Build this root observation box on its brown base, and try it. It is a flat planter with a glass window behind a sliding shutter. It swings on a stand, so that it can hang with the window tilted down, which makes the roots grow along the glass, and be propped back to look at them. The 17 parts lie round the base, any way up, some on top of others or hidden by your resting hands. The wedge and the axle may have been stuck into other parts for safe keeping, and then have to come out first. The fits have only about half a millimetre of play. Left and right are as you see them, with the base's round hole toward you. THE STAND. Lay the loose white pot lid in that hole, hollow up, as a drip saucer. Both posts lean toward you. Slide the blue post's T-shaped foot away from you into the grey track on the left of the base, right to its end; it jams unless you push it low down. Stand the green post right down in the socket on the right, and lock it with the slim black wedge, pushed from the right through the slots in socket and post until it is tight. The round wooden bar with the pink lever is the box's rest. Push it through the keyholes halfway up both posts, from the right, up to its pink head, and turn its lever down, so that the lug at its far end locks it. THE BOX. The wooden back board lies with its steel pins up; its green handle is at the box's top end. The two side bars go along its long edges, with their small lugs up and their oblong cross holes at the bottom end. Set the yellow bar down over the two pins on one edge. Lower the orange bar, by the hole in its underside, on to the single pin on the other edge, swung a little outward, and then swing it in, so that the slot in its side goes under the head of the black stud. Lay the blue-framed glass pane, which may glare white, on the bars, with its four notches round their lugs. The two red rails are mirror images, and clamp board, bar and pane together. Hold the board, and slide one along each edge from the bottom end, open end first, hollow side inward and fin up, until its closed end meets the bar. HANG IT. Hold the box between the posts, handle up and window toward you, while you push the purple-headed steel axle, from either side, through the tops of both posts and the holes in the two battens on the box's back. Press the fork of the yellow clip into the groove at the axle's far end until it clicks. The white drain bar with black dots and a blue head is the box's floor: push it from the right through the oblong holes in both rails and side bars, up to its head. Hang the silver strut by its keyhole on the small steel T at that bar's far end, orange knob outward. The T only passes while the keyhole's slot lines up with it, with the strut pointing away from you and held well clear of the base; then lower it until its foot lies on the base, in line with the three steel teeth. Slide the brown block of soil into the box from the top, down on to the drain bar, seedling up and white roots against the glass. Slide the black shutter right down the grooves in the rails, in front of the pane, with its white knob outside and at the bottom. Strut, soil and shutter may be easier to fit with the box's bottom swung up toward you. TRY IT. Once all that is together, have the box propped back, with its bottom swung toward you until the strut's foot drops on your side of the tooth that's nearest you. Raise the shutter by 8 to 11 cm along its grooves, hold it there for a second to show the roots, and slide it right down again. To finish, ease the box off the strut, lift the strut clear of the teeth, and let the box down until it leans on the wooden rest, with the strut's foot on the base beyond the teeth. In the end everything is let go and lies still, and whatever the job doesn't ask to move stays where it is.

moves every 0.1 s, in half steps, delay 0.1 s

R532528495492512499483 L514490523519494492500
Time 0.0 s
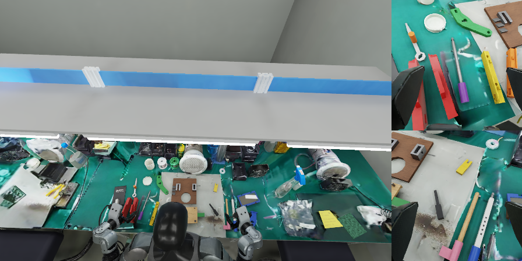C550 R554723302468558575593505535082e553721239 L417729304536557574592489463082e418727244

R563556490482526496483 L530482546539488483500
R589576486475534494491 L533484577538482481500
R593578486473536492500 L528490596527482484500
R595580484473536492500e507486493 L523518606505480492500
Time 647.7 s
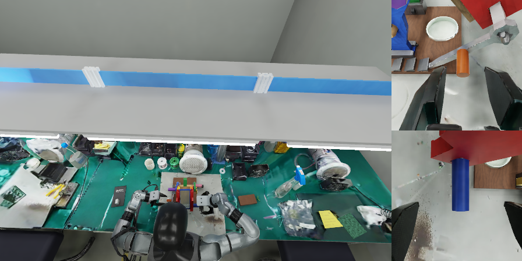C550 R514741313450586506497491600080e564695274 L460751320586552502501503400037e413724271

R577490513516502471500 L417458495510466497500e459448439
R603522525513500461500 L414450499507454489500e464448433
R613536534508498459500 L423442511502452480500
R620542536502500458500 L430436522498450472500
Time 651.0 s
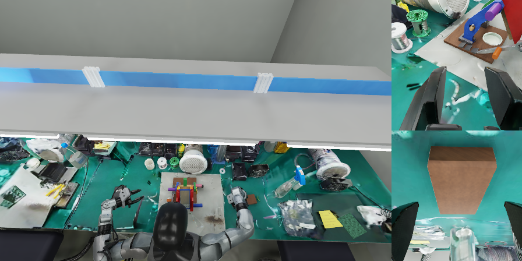C550 R586758327549587507486500599081e561700280 L429730323579536549553499415037e406712255

R506498497 L496500498
R506498497 L496500498
R510506497
R514512499
R518516498
R516516497
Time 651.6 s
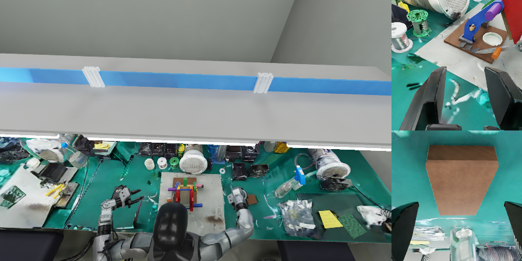C550 R586759327549587507487499599081e561701280 L429730323579536549553499415037e406712255

R514514499
R514512499
R512512497
R512508499
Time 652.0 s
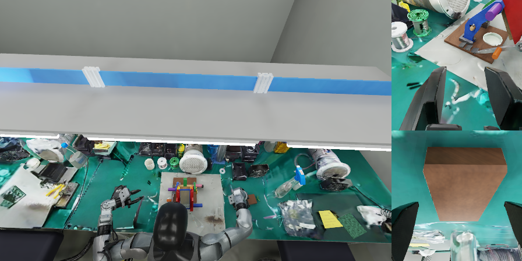C550 R588762327549587507487500599081e560702281 L428730323579536550554498416037e406712255

R510508499
R510508499
R508506501
R508506501
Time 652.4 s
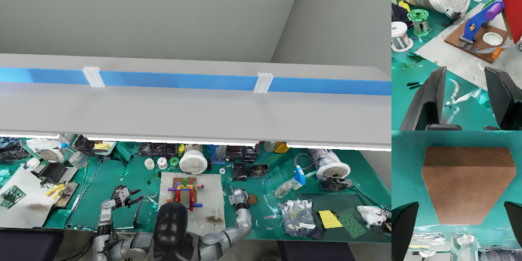C550 R590764327549587507487500599081e559703282 L428730323579536550554498416037e406712255

R506504499
R506504499
R506506501
R510506499
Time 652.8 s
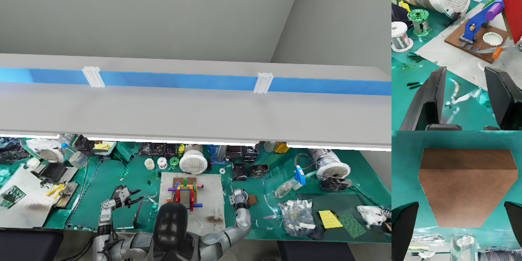C550 R590765327549587507487500599081e559704283 L428730323579536550554498416037e406712255

R510506499
R508506499
R506506501
R508506501
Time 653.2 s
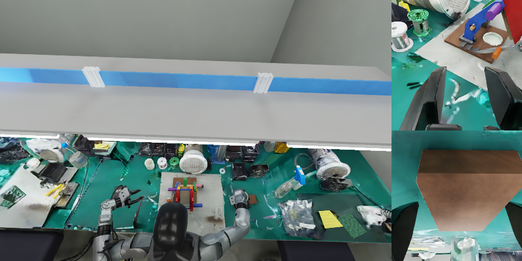C550 R591766327549587507487500599081e558705283 L428730323579536550554498416037e406712255

R508502499
R506500499
R504498500
R504498500
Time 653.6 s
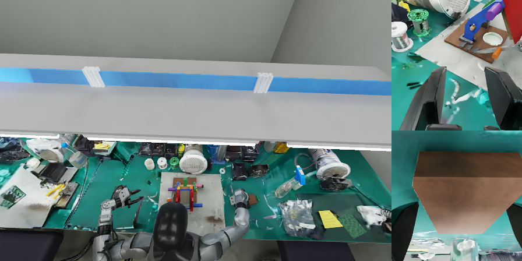C550 R591767328549587507487500599081e558705284 L428730323579536550554498416037e406712255

hold
R504498500
R504498500
R504498500
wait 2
R502500500500500498460
R502500500500500498460
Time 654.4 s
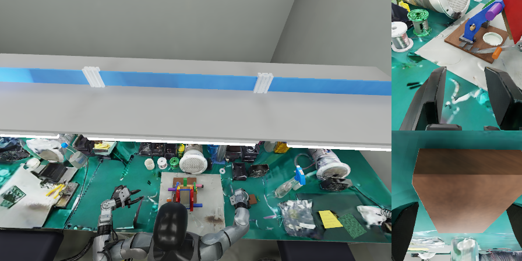C550 R592767328549587507487500599074e558705284 L428730323579536550554498416037e406712255

R502500500500500498460
R500500500500500498460
R500500500500500500460
R500500500500500500460
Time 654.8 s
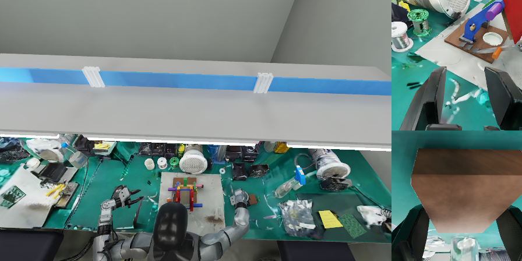C550 R592767328550586507487500599057e558705284 L428730323579536550554498416037e406712255

hold
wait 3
R500480500 L525484510495518488505
R500460498 L548468518490536475505
R496446500 L571454512481546464500
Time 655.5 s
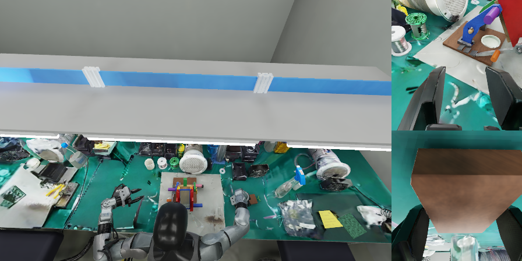C550 R593765327551586506486501599057e558704283 L431728325583533545548497413040e406712258

R492444505 L578458497472546460500
R468460499506492526490 L589448484466544459500
R445476491510482547490 L594440478464542459500
R423486489515476561490 L600432471464542459500
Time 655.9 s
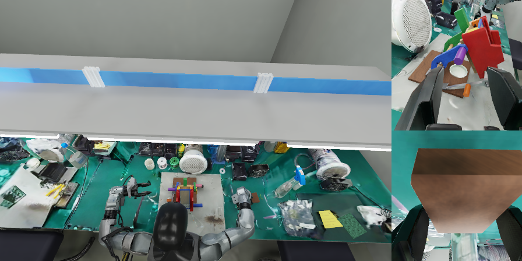C550 R592756326546588508484499599057e562698280 L445717326597515518521478405042e406711272

R411484494518474567490 L602424469466540457500e514498547
R407478498522474566490 L598420469468538455500e520506548
R408470500524476566490 L594418470470538454500
R410464502526478564490 L588416472474540452500
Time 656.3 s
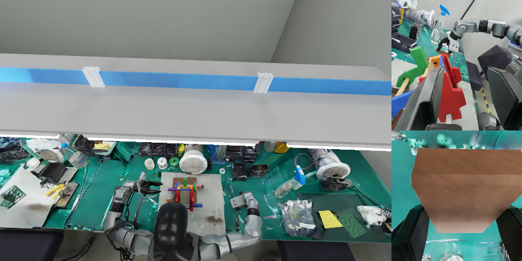C550 R579754323510597520473483595057e565692272 L462703322599489494490461409042e410712281

R412456504530478564490 L584418477476542454500
R414450503532480563490 L575424481482544453500
R414444503534480563490 L567430486484544455500
R414436505537482561490 L557440491488544457500
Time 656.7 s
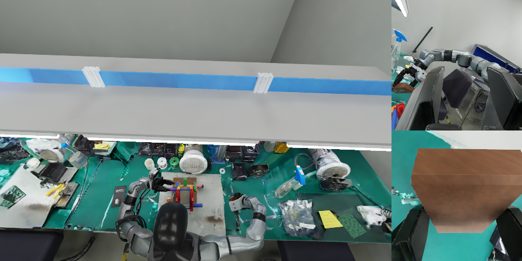C550 R565748322472590533472460587057e566690269 L476688319587458473456459420042e419716292

R418432503539482559490 L554444493492546457500
R416426501541482559490 L534466495496530472500
R420422503541484557490 L518486496499514490500
R418420501543482556490 L506498495
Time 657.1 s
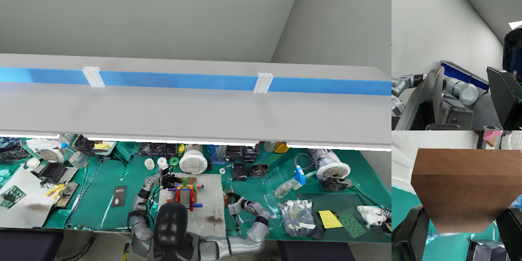C550 R551739321440567544481435573057e566691266 L484680318568438460432467435042e431718300

R420418499545482556490 L505496494
R421418491545482552490 L505496494
R425414488545482550490 L507494491
R425408488549482550490 L507494493
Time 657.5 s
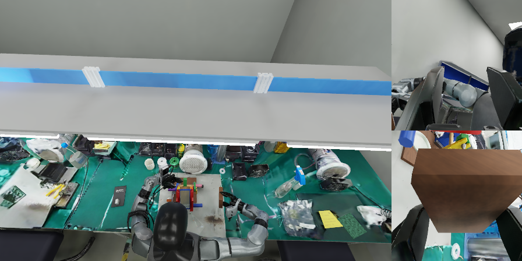C550 R538727320420532550500416554057e566694264 L484681318568438460432467435042e431718300

R429406488551482550490 L507494493
R432404482552482546490 L507494493e512504505
R436404479554484543490 L507494491e512504505
R440406475554484541490 L505496494
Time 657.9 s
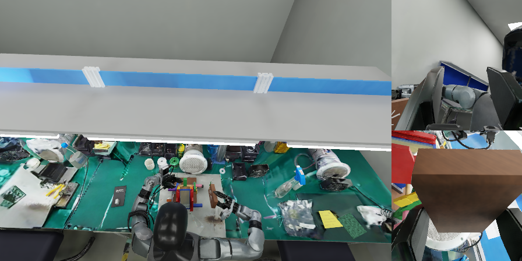C550 R526713317411493544522407530057e566701262 L484680318567438460431467435042e431719300

R441406473556484541490 L505498494
R445408469555484537490 L507498493
R447410466557486537490 L507498493
R451418464559486533490 L507498493
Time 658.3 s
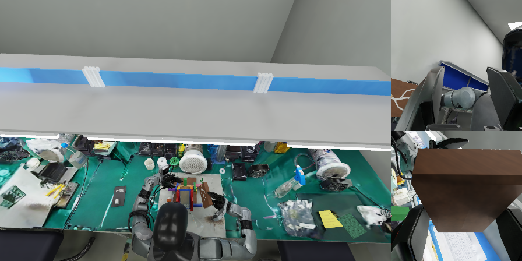C550 R515698313413459528543410503057e562713263 L484680318567438460431468435042e432719300

R451422462559484531490 L507498493
R453432464561486527490 L507498493
R453440464560486525490 L507498493
R453454468562488519490e442522569 L505496494
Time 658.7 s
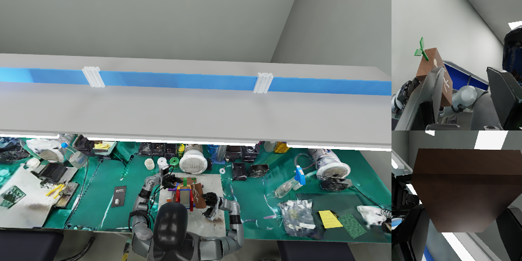C550 R505685308422438500561424477057e553723272 L484680318567438459431467435042e432719300

R451464472563488513490e444506571 L504498496
R468484483541494506490 L502496496
R487496491518498502490 L502498498
R502502496 L502498498
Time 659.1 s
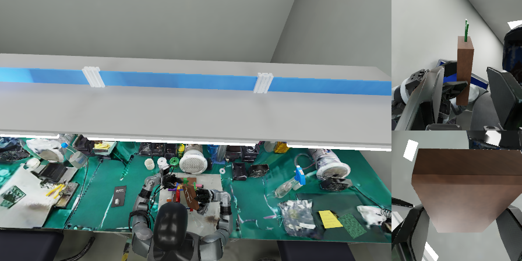C550 R498679304427436475568439460057e544725283 L485680318567439459431467435042e432719300

R503498494 L502498498
R503496494 L502496498
R503496494 L502496498
R503496492
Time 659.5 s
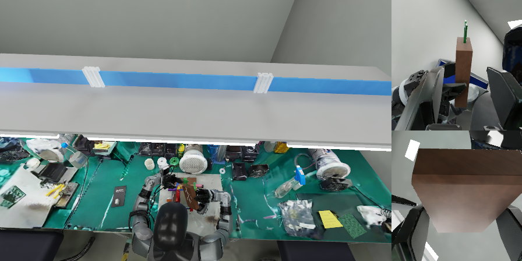C550 R498680305426437476567438458057e544725283 L485680318567439458431468436042e432719300

R503496492
R503494492
R503494492
R503494492
R503494492
R503494492
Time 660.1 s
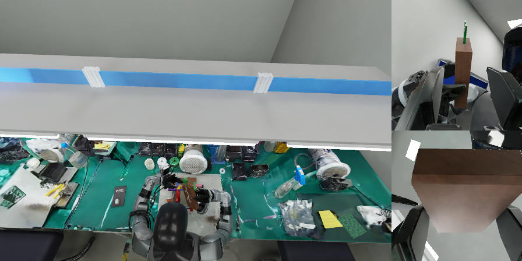C550 R498680305426437476566438458057e544725283 L485680318567439458431468436042e432719301

R503494492 L507492493
R503494492 L515486489
R503494492 L519478484500502496500
R503494492 L511482489
R503494494 L511482489
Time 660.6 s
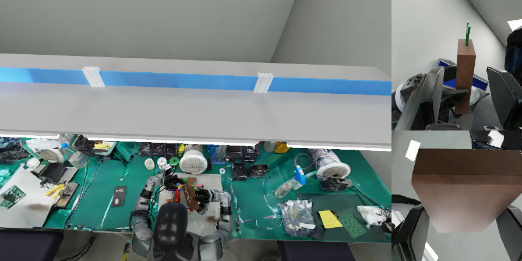C550 R498680304426437475567438458057e544725283 L488678316567439458430468436042e434719301

R504496498 L513482489
L515480489
L515480487
L517478486e527508506
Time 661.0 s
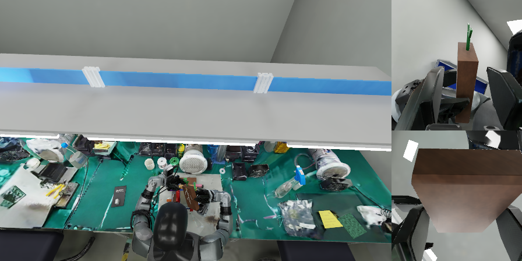C550 R498679304427436475568439458057e544725283 L491675314567439458430468436042e435720301

L513482489e526508504
L506490495
hold
hold
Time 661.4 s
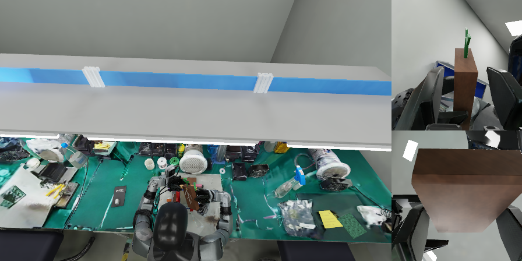C550 R498679304427436475568439459057e544725283 L493673312566438457429469437042e439721302

hold
hold
L502500500
L504500500
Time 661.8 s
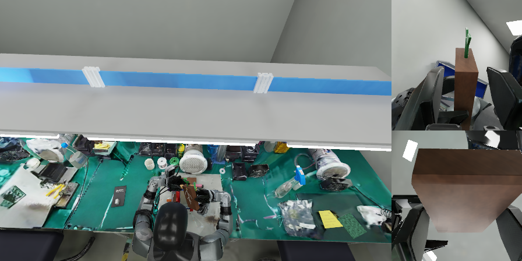C550 R498679304427436475568439459057e544725283 L493673312566438458430468436042e439721302

hold
hold
hold
hold
L500500500500500500460
